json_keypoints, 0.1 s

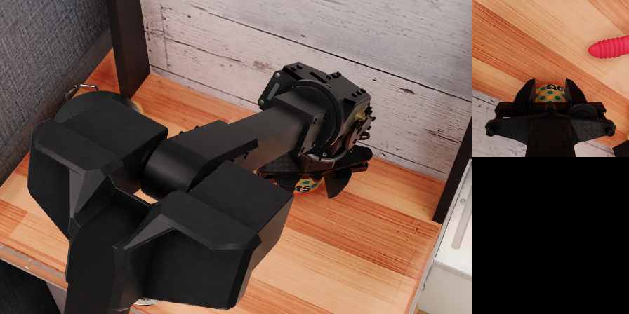R 363 -19 32, 14 9 -99, -56 83 -1, 37. Camera -8 -122 620, 52 25 -82, 43 -90 0
{"arm": {"points": [345.8, -30.1, 150.4, 379.1, -42.8, 32.3, 347.0, 4.5, 32.0]}}

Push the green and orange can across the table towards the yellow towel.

{"arm": {"points": [346.7, -28.2, 149.5, 378.7, -40.1, 31.0, 347.0, 6.4, 31.2]}}
